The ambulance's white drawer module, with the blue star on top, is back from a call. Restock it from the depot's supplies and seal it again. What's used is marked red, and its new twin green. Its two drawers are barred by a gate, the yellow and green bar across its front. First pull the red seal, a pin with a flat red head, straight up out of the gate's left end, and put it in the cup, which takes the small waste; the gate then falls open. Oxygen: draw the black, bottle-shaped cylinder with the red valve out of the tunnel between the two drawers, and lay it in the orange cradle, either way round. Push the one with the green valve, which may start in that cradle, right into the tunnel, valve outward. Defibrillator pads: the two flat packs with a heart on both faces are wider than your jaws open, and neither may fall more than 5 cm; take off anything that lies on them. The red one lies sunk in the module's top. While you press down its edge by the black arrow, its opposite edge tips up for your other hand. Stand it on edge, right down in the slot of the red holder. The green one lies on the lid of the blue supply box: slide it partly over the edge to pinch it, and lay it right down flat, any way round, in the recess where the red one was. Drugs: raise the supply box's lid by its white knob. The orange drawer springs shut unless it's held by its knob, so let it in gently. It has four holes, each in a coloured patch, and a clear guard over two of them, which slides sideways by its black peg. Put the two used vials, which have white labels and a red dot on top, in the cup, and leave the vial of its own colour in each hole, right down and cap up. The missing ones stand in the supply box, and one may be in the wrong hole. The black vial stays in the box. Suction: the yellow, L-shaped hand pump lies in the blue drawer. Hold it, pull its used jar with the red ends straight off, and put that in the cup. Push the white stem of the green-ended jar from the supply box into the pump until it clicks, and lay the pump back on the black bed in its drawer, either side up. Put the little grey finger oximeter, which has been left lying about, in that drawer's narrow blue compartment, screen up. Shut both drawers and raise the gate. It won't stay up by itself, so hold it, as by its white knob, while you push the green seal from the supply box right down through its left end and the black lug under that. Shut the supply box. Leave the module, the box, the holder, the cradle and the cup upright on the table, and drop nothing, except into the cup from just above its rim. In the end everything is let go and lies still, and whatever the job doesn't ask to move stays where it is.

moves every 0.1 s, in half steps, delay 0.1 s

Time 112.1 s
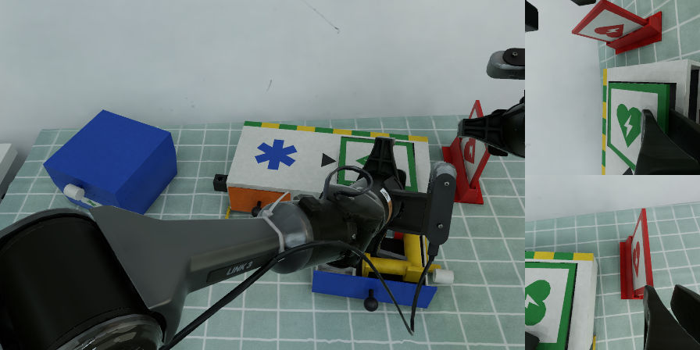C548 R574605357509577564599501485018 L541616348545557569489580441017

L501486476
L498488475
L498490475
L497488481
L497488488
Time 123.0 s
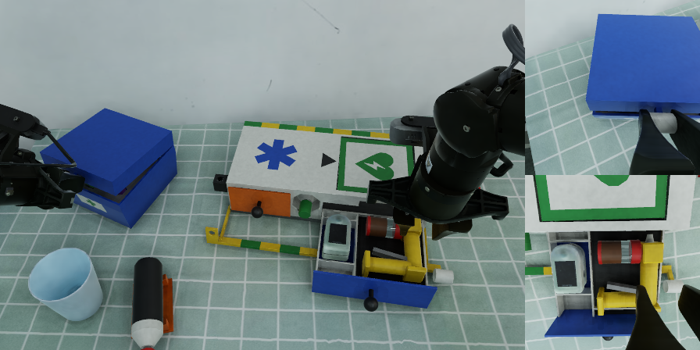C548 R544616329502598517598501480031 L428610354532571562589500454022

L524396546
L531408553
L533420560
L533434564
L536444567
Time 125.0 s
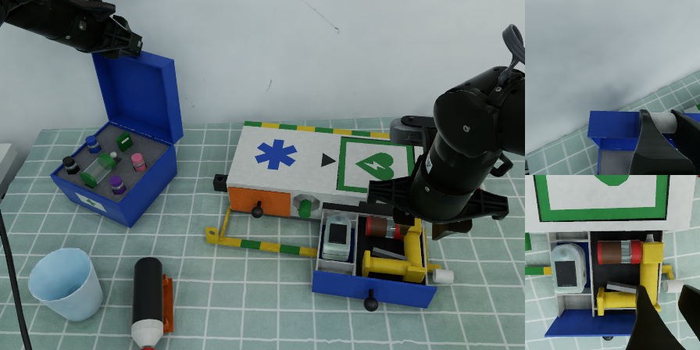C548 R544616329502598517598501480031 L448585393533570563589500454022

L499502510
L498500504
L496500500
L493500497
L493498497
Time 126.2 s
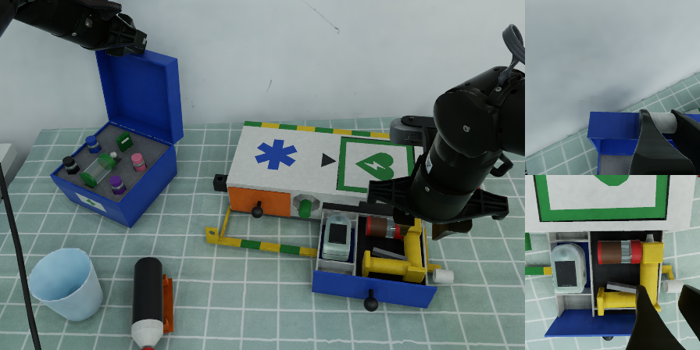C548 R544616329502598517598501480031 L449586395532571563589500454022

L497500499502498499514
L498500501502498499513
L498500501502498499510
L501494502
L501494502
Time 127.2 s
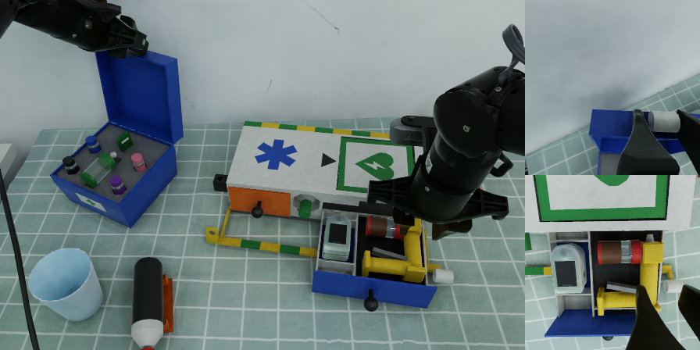C548 R544616329502598517598501480031 L449586395531571563590500456033

hold
hold
R502520503499498498500 L496486490
R503536505 L491474482
R503544505501496497500 L489468479
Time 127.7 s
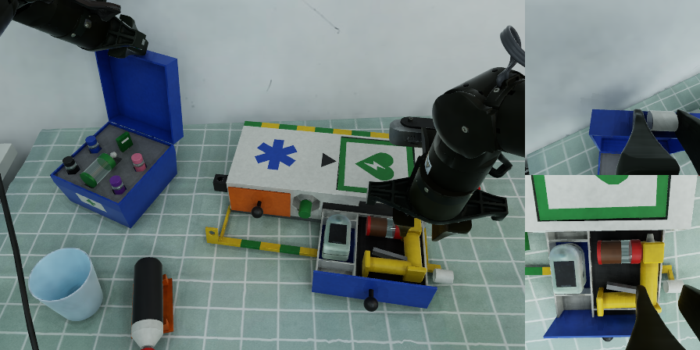C548 R544617329503599516598501480031 L449585394531571564589501455033

R505542504 L488470477
R507534503 L487482480
R507528503 L491496486
R508526502 L495504492
R508524502 L497506492
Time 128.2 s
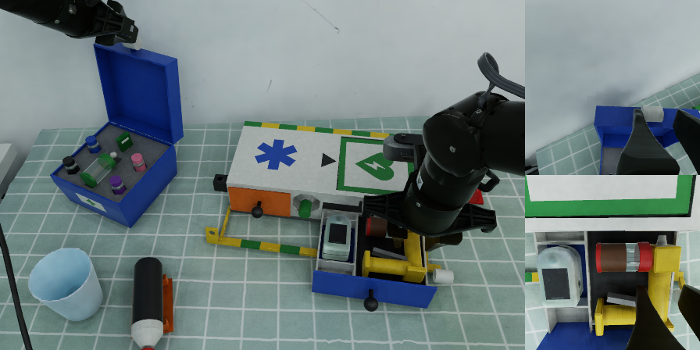C548 R544624329502599516598501481031 L447579392531569565589501455033

R508524502 L496506493
R509524504 L496506493
R509522504 L497506495
R510516501 L497504495
R509510499 L498502497
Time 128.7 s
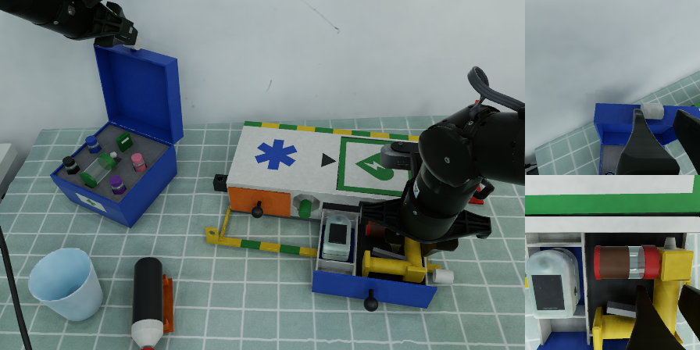C548 R544628330502599516598501482031 L447580391532570564589500455033

R509508499
R510506501
R510506501
R509506499
R507504500
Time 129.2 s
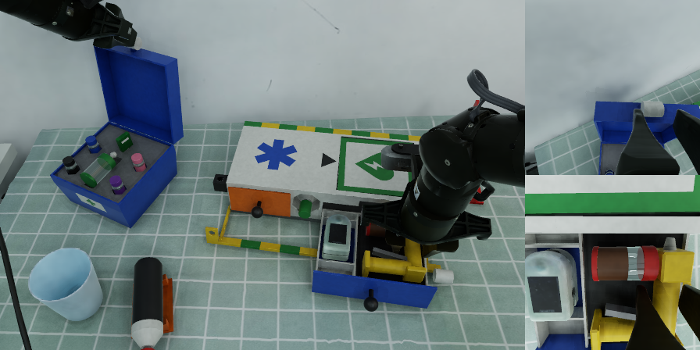C548 R544628330503599516598500482031 L447580391532571563589500455033

R504502500
hold
hold
hold
R500500500500500500469
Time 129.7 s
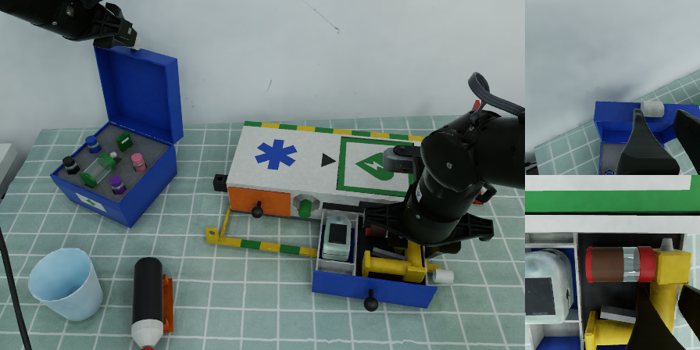C548 R545628330503599517598500482031 L447580391532571563589500455033

R500500500500500500469
R500500500500500500481
R498500501500500500481
R498500501500500500481
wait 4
R499482498 L508498471496498505508
R498466497 L516494443494494509508
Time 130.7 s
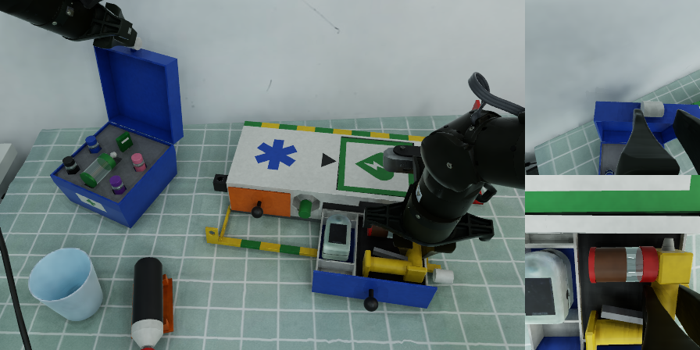C548 R545628330503599517598500482020 L447580389532571563589500455037

R497452495 L518490427493492511500
R491436496501496502490 L519492424497492514500
R486428497503494505490 L516496424500492514500
R483426499505492504490 L512502426501492513500
R468424501508484509490 L513504428503492517500
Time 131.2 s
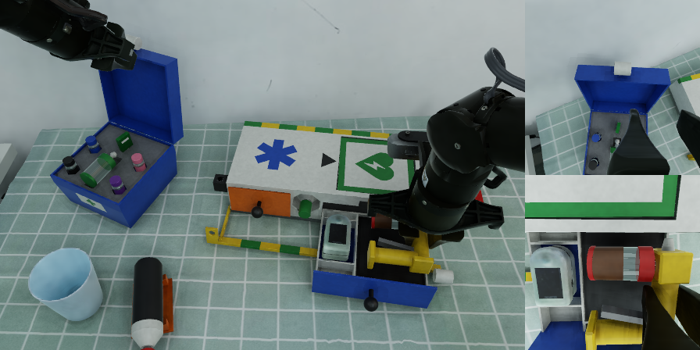C548 R545620329504599517598499483020 L449579371522577560591505459041

R454424503509478514490 L515504427506492517500
R447424505510474515490 L516506428506494517500
R445430506512472516490 L519508429512496519500
R442436506512470516490 L522508430515500519500
R444440505512470516490 L523508431516500521500
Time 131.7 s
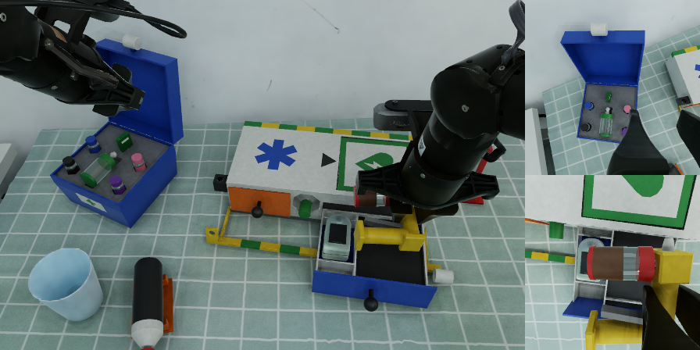C548 R539610331496598521600505496020 L453580355512578562591516462041

R442448506512468516490 L528506432520506520500
R440452507513468518490 L531506433523510518500
R443458507513470518490 L532506442524512516500
R436464512515468519490 L541506446526518512500
R429466514516464521490 L548508446529524508500
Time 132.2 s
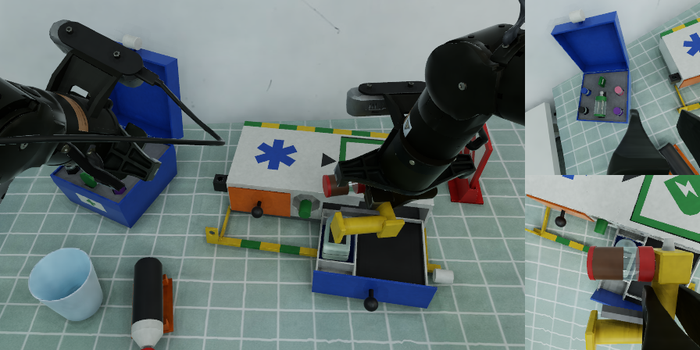C548 R530604332483596524598513516020 L458583339505571570585533460041

R439472512515470519490 L543506459524522504500
R436478512515470519490 L555508468521526503500
R431482515517466520490 L570510472521532503500
R442482513515472516490 L561508480517526501500
R442480513513474518490 L569510489514526500500
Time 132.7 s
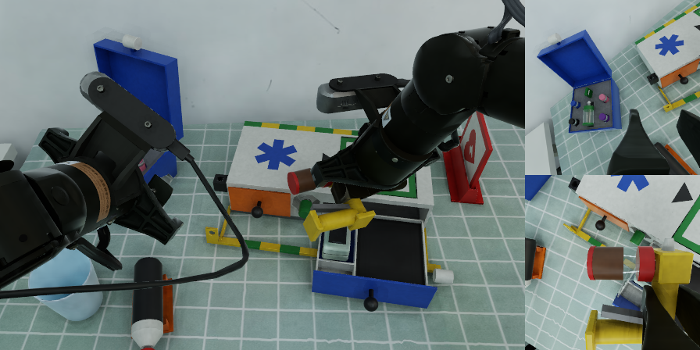C548 R519603334467591525589522539020 L468586330516561578575544451041

R442478513513474518490 L579514495513528501500
R439476512516472518490 L585518496511530502500
R432476512517466520490 L563520498507522503500
R424476515519462523490 L537516498501512502500
R441476511515472519490 L519512500500506500500
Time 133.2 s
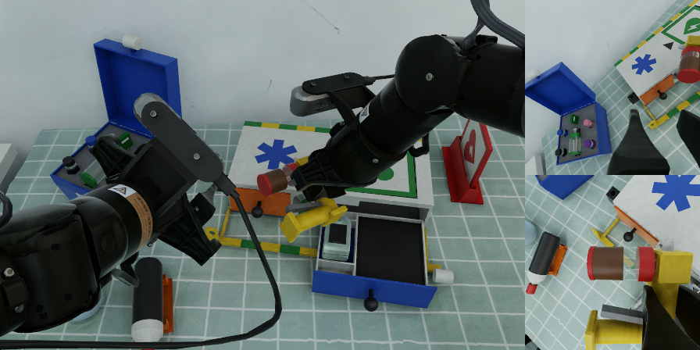C548 R509603336454586522578527557020 L479587329526555580568548445041

R443476510513474518490 L514512500
R444474509513476518490 L514512500
R443474510513474518490 L514512500
R455476507511482514490 L512510500
R461476506511484514490 L506506498
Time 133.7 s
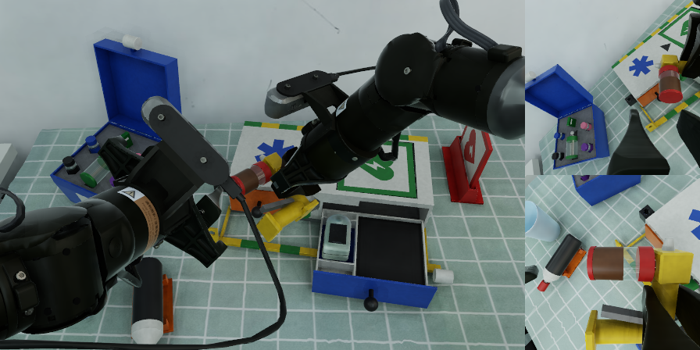C548 R502603338445581519566529569020 L480588329527555579567548444041

R465476505510486512490 L503502501
R464474506510486512490 L502500499
R464474506510486512490
R465474505509486514490
R466476502507486512490
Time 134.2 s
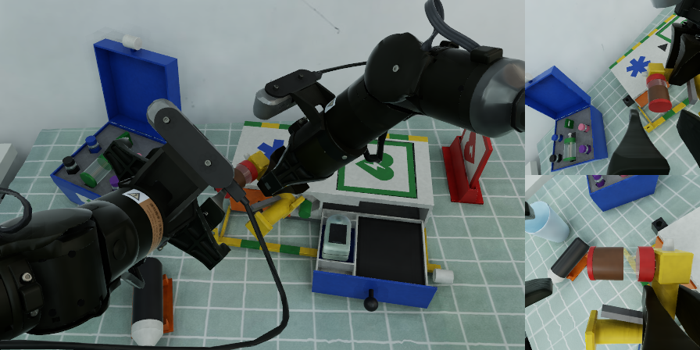C548 R497604339439578516558529576020 L481588329528555579567548443041

R468476501507488512490
R476476499505492508490
R481476496505494508490
R482474495503496508490
R483476496503496508490
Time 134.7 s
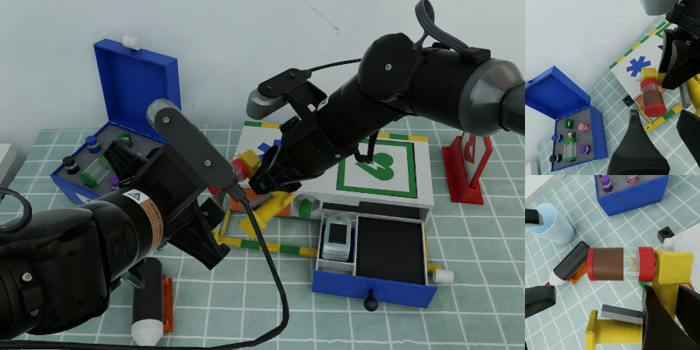C548 R495604340437576515554529579020 L481588329528555579567548443041

R485476495503496508490
R486476497503496505490
R488480496503498505490
R491484496
R496490498
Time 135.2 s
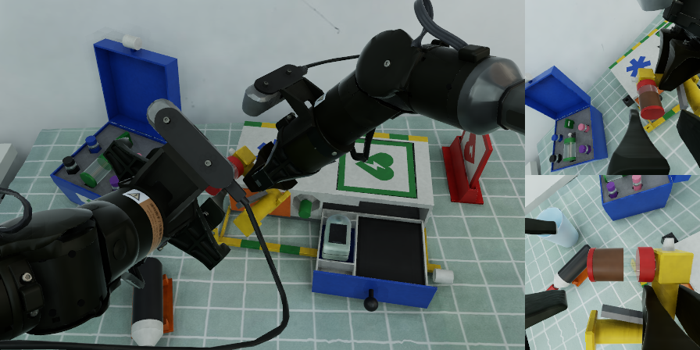C548 R493602339435575515553529580020 L481588329528555579567548443041

R500492500
R501494502
R501496502
hold
hold
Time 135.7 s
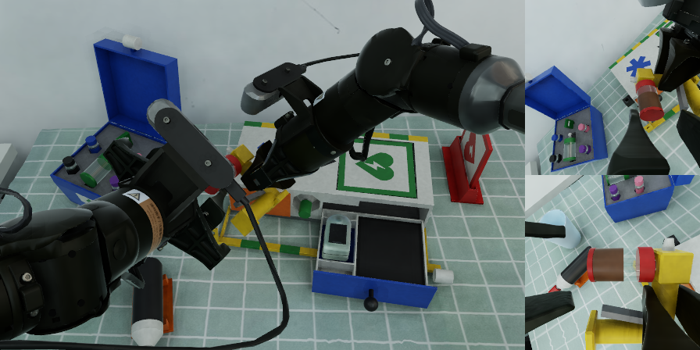C548 R493601339435574515552530580020 L481588329528555579567548443041

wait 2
L503510512
L505518523
L507520526502500499500
L507512522
L507506519
L506508517501500494500
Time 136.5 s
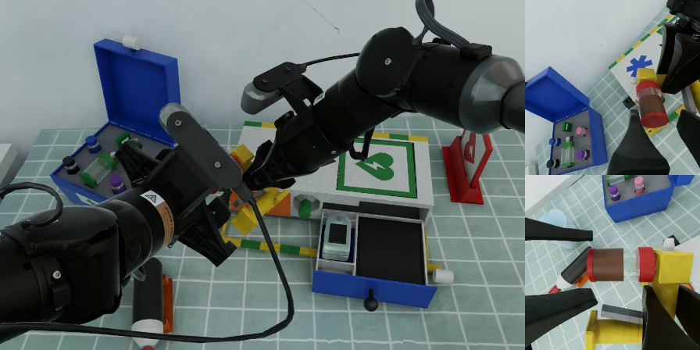C548 R493601339435574515552530580020 L482592332527555579566549443041

L506508517
L506506517
L505508518
L505508518
L505502516
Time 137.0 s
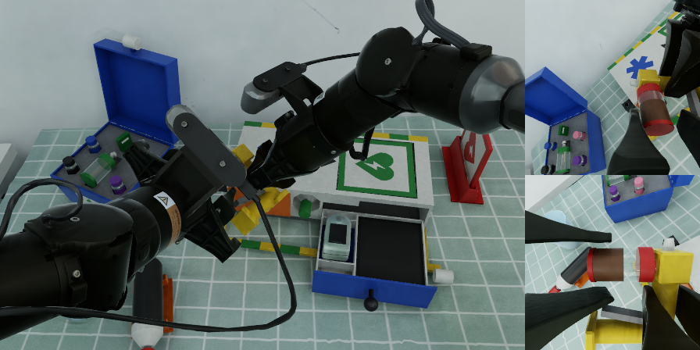C548 R493601339435574516552529580020 L483594335528555579567548443041

L504498510
L503496508
L502496506
L502496506
L502496506
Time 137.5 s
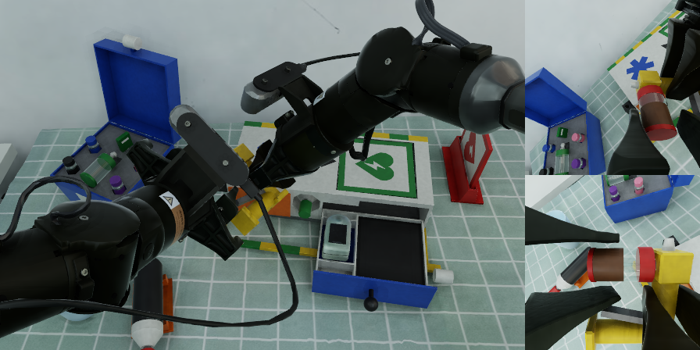C548 R493601339435574516552529580020 L483595335528554579567548443041

L500496504
hold
hold
L500500500502500499460
L500500500502500499460
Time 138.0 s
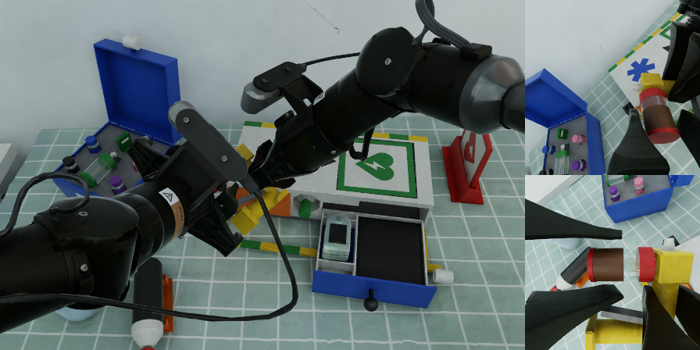C548 R493601339435574516552529580020 L483594336529554579567547443027

L500500500502500499474
L499502498500500500474
L501504497498500501474
L501504497
L501502497
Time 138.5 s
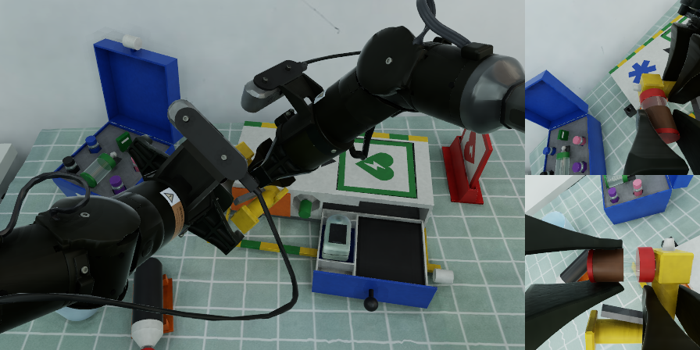C548 R493600340434574516553529580020 L483594336529553580567548444027

hold
hold
hold
L496500493
L491496486
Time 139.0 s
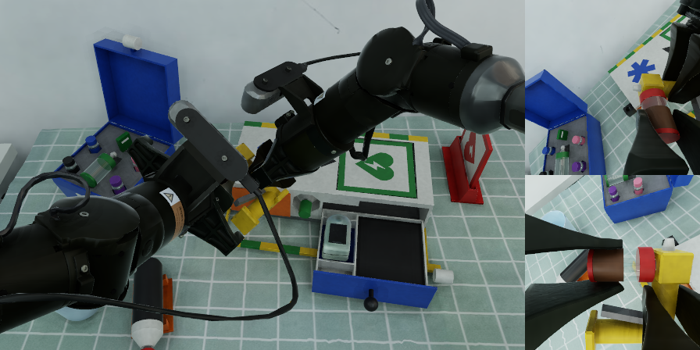C548 R493601339435574516553529580020 L483594336529554579567548443027

L486494478
L483494473
R502498503 L488492477
R506498510 L490490480
R508498516 L488490481
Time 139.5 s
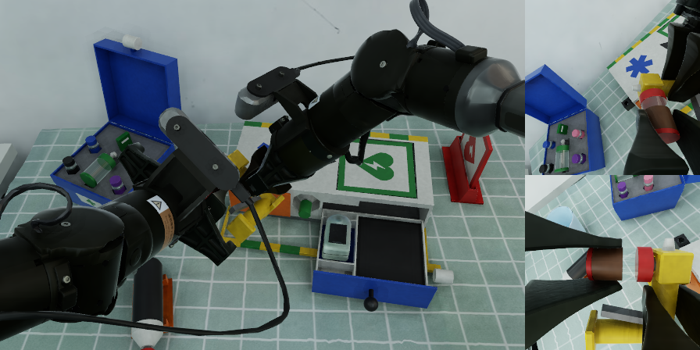C548 R491601337434574513550530581020 L481594333529554579567547443027

R506498513 L487490480
R500500504 L488490481
R497502495 L487486482
R497502492 L488486489
R497502492 L490488492
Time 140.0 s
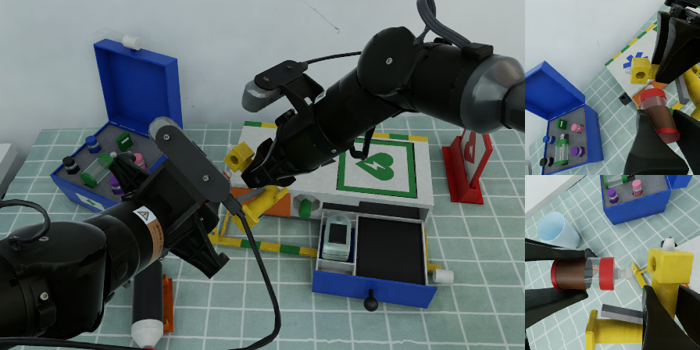C548 R493600340434574517553529580020 L480593329530555578567547442027

R496502493 L492490498
R498502494 L492490498
R500502496 L493490500
R500502496 L493490500
R500500496 L494492499
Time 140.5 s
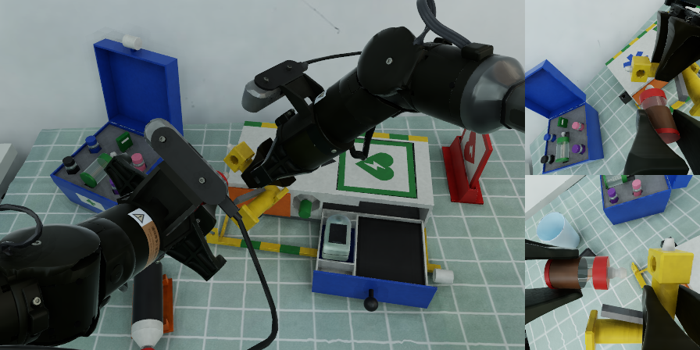C548 R493600340434574517553529580020 L479593329530554579567547442027

L497494499
hold
hold
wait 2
L473496513501492509490
L443496526502484518490
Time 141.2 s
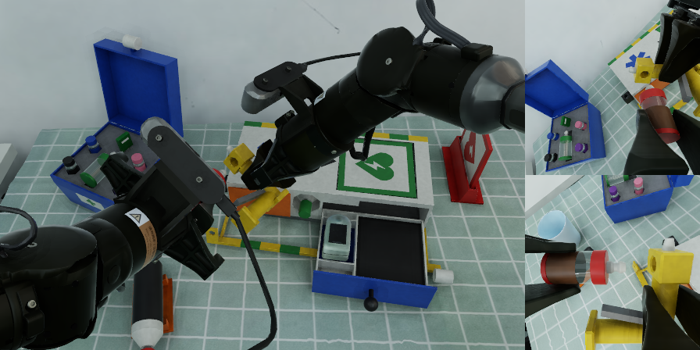C548 R493601339434574516552529580020 L479592329529554579567548443027

L440494528501484521490
L427492530499480522490
L421492529497480525490
L434494523497484521490
L430498516491484523490
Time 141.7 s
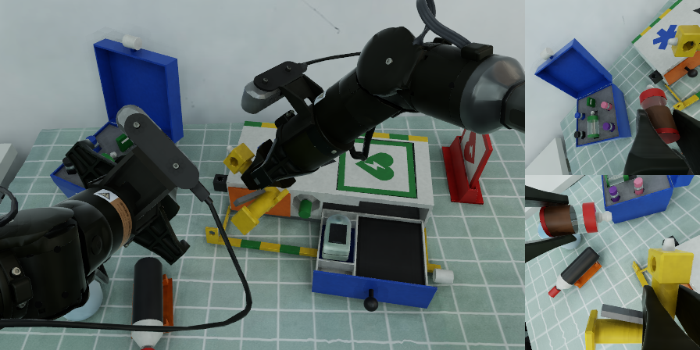C548 R493601339434574516552529580020 L464592333509558581564559451027

L422500511487482525490
L437500509490486521490
L434504501485486521490
L428506498479486523490
L422512488471488525490
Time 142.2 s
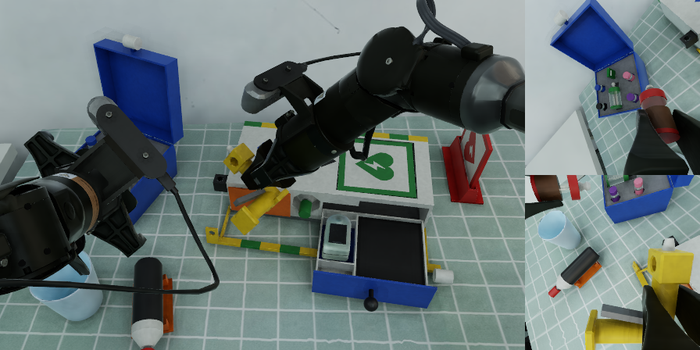C548 R493601339434574516552529580020 L452593334492565576560564452027

L419516480466488524490
L428520472461494520490
L438520469460496516490
L451520464457502511490
L458522460457506506490
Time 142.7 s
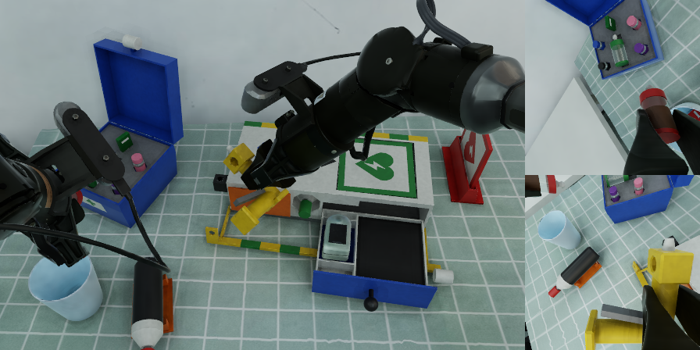C548 R493601339434574516552529580020 L435596327476581554554557438027

L472520459456512502490
L480518461461514498490
L491514475472510497490
L496518486482508497490
L497522495488506496490
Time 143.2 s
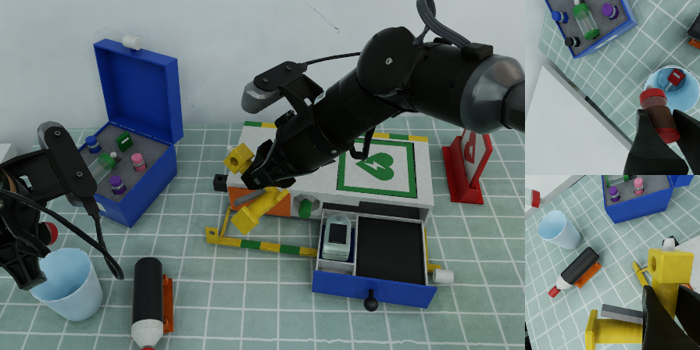C548 R493601339434574516552529580020 L431599319480591535549541423027

L497524499491504496490
L499526498492504498490
L499528498492502498490
L499528498493502497490
L498528501493504497490
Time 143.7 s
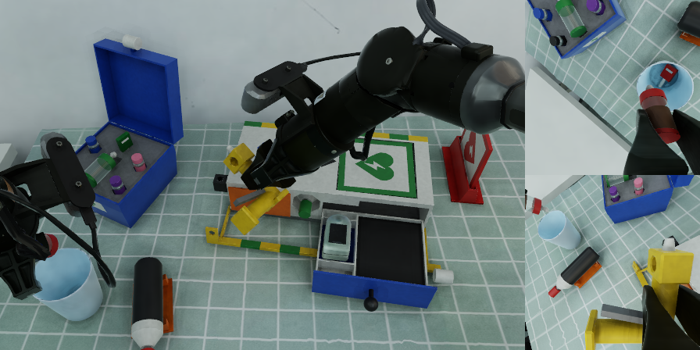C548 R493601339434574516552529580020 L431602318481593531548536420027

L499524503495504496490
L499518506
L500512507
L500510507
L500510507
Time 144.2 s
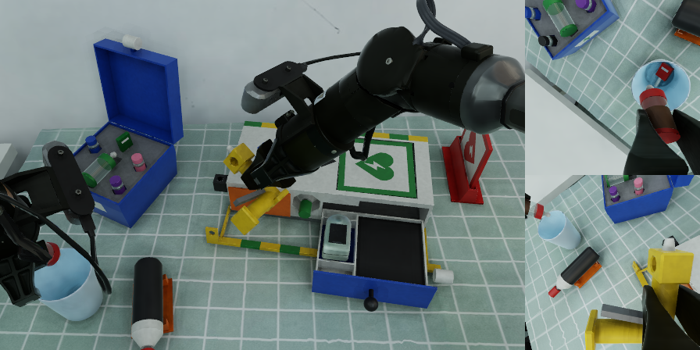C548 R493601339434574516552529580020 L431604317483594529546534418027

L500510507
L500508507
L500506504
hold
hold
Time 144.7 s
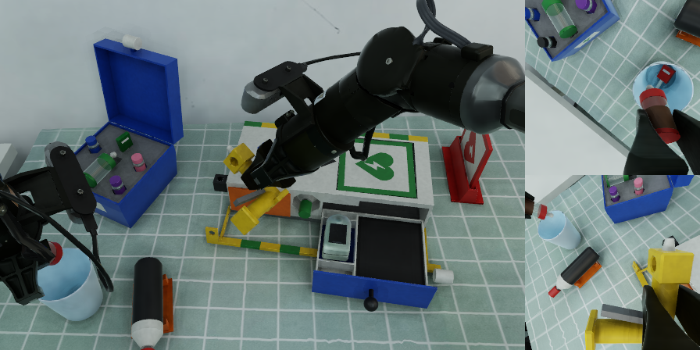C548 R493601339434574516552529580020 L431605318483594529547533418027

hold
hold
L503512501
L506522501
L507526503
L507522503
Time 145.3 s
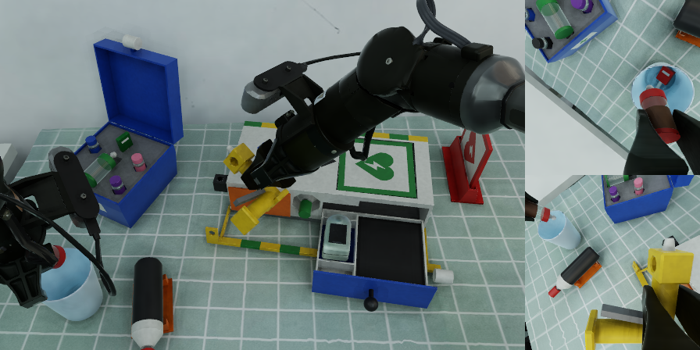C548 R493601339434574516552529580020 L431608318484595528547532418027

L505518504
L502516503
L501516502
L501516502
L501514502
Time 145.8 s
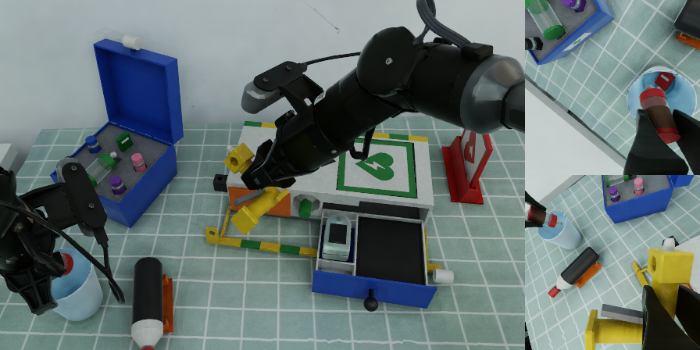C548 R493601339434574516552529580020 L432612318484595528548532418027

L501508502
hold
hold
hold
hold
